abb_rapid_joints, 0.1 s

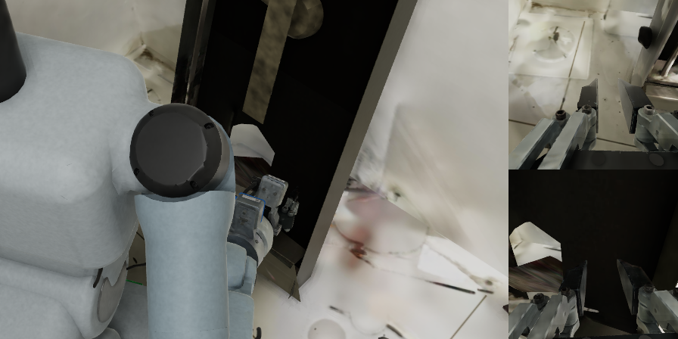R joints -124 74 28 125 15 1 19, 267 -285 273, 86 -15 -48, -16 -99 4, 31. L joints 99 -71 -14 -122 -13 36 -7, 323 98 214, 67 -26 -70, -30 -95 7, 20. Camera -420 -401 1423, 52 14 -84, 26 -97 0
T_ROB_R: MoveAbsJ [-124.1,73.9,28.0,125.2,14.8,0.9,18.8], vmax, fine, tool0;
T_ROB_R: g_MoveTo 31.5;
T_ROB_L: MoveAbsJ [98.7,-71.4,-13.7,-122.3,-13.0,35.5,-6.9], vmax, fine, tool0;
T_ROB_L: g_MoveTo 20.0;

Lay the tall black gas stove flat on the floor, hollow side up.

T_ROB_R: MoveAbsJ [-125.8,74.9,27.4,125.3,15.5,4.7,23.0], vmax, fine, tool0;
T_ROB_R: g_MoveTo 29.7;
T_ROB_L: MoveAbsJ [93.8,-71.9,-10.1,-121.6,-11.7,40.8,-6.6], vmax, fine, tool0;
T_ROB_L: g_MoveTo 18.6;
